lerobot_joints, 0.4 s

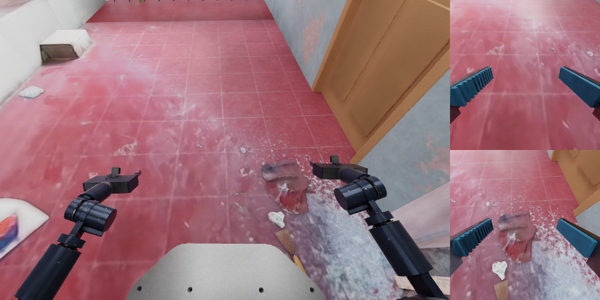R joints 110 -90 73 76 -11 -52 -157, 628 -422 356, 72 -2 -69, -2 -100 1, 92. L joints -79 -92 104 -102 22 44 -23, 588 423 337, 77 2 -64, 4 -100 1, 92. Torso joints 172. Base. Camera 156 2 1061, 61 0 -79, 1 -100 0
{"right_j1.pos": 110.5, "right_j2.pos": -89.9, "right_j3.pos": 73.2, "right_j4.pos": 76.1, "right_j5.pos": -10.7, "right_j6.pos": -52.0, "right_j7.pos": -157.4, "right_grip.pos": 100, "left_j1.pos": -78.9, "left_j2.pos": -91.8, "left_j3.pos": 104.4, "left_j4.pos": -101.7, "left_j5.pos": 21.6, "left_j6.pos": 43.7, "left_j7.pos": -23.4, "left_grip.pos": 100, "t1.pos": 172.2, "forward.pos": 0.0, "left.pos": 0.0, "turn_left.pos": 0.0}

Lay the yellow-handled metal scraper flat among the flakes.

{"right_j1.pos": 110.5, "right_j2.pos": -89.9, "right_j3.pos": 73.2, "right_j4.pos": 76.1, "right_j5.pos": -10.7, "right_j6.pos": -52.0, "right_j7.pos": -157.4, "right_grip.pos": 99, "left_j1.pos": -78.9, "left_j2.pos": -91.8, "left_j3.pos": 104.4, "left_j4.pos": -101.7, "left_j5.pos": 21.6, "left_j6.pos": 43.7, "left_j7.pos": -23.5, "left_grip.pos": 100, "t1.pos": 143.9, "forward.pos": -0.2, "left.pos": 0.2, "turn_left.pos": 0.0}
